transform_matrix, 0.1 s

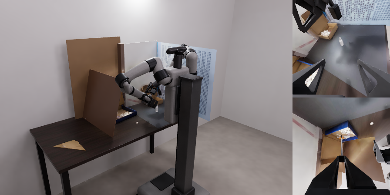R 397 -63 205, 36 73 -59, -89 45 1, 15. L 263 -4 145, 41 -73 -54, -91 -34 -24, 89. Camera -1056 1175 845, 72 -61 -34, -65 -76 0
right matrix: -0.272 -0.893 0.358 0.397 -0.519 0.449 0.727 -0.063 -0.810 0.012 -0.586 0.205; gripper: 0.015
left matrix: 0.009 -0.910 0.414 0.263 -0.595 -0.337 -0.730 -0.004 0.804 -0.240 -0.545 0.145; gripper: 0.089

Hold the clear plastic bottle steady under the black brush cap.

right matrix: -0.271 -0.894 0.357 0.397 -0.521 0.448 0.726 -0.063 -0.809 0.011 -0.587 0.205; gripper: 0.009
left matrix: 0.038 -0.907 0.419 0.251 -0.536 -0.372 -0.758 -0.024 0.843 -0.196 -0.500 0.124
